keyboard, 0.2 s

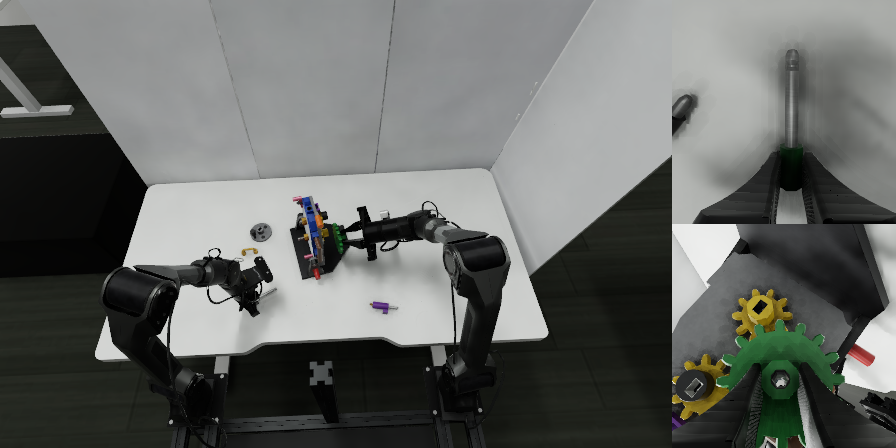R 3 850 527, -86 49 17, 20 60 -77, 22. L -255 957 390, 10 99 8, 53 2 -85, 13. Camera 970, -2 83 56, 100 2 0

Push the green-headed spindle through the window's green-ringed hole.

R> x22 L> a1 r17 w3 i1 e1 j3 x13
